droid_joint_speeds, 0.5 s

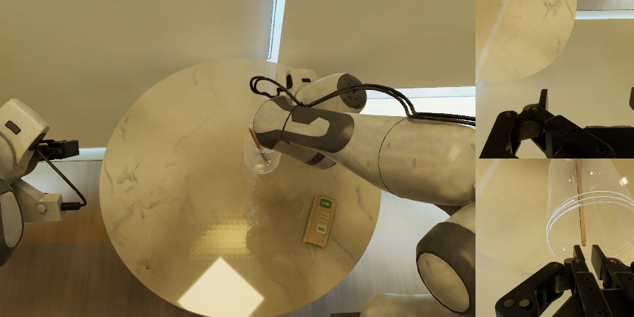R joints -21 4 47 -140 45 167 -69, 517 -63 176, 30 39 -87, -78 62 1, 16. L joints 2 -64 8 -159 3 127 4, 354 365 411, 52 0 -85, -1 100 0, 87. Camera -10 29 1117, 42 -2 -91, -4 -100 0

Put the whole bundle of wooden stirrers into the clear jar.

[0.02, -0.34, -0.13, 0.00, 0.04, -0.34, 0.01, 0.03, 0.00, 0.00, 0.00, 0.00, 0.00, 0.00, 0.00, 0.00]
